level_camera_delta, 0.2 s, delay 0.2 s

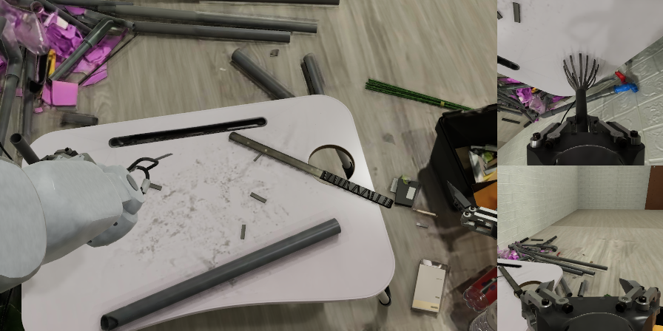R 345 852 463, -38 26 88, 92 -1 40, 97. L -328 867 481, -52 66 55, -69 6 -72, 17. Camera 981, 0 87 49, 100 0 0

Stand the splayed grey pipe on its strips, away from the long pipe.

L501500499500500500525
